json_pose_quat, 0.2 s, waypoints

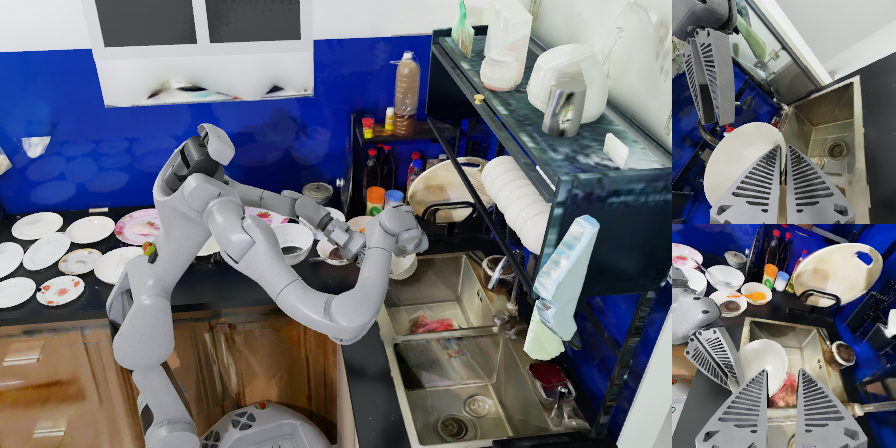R 557 -60 332, 41 54 -74, 91 -27 30, 41. L 499 -26 238, 49 -80 -35, -72 -14 -68, 6. Camera -217 -1385 1468, 31 77 -56, 93 -37 0
{"right": {"position": [0.557, -0.060, 0.332], "rotation": [0.081, -0.716, -0.597, -0.353], "gripper": 0.041}, "left": {"position": [0.499, -0.026, 0.238], "rotation": [0.059, 0.501, -0.652, 0.566], "gripper": 0.006}}

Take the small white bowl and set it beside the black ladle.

{"right": {"position": [0.561, -0.058, 0.327], "rotation": [0.080, -0.716, -0.597, -0.351]}, "left": {"position": [0.499, -0.027, 0.238], "rotation": [0.059, 0.500, -0.652, 0.567], "gripper": 0.000}}
